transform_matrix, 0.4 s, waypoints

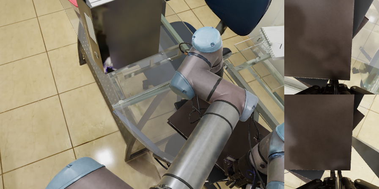R 252 -307 90, -3 21 -98, -93 -35 -5, 6. L 574 -441 88, 0 -34 -94, 94 32 -12, 2. Camera 204 -3 871, 48 -19 -86, -38 -92 -1
right matrix: 0.353 -0.935 -0.032 0.252 -0.911 -0.352 0.215 -0.307 -0.212 -0.047 -0.976 0.090; gripper: 0.006
left matrix: -0.342 0.940 -0.003 0.574 0.883 0.321 -0.343 -0.441 -0.321 -0.120 -0.939 0.088; gripper: 0.002

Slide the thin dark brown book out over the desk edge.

right matrix: 0.499 -0.865 -0.047 0.245 -0.851 -0.499 0.163 -0.336 -0.165 -0.042 -0.985 0.089; gripper: 0.000
left matrix: -0.490 0.870 0.049 0.583 0.830 0.483 -0.280 -0.411 -0.267 -0.097 -0.959 0.089; gripper: 0.000
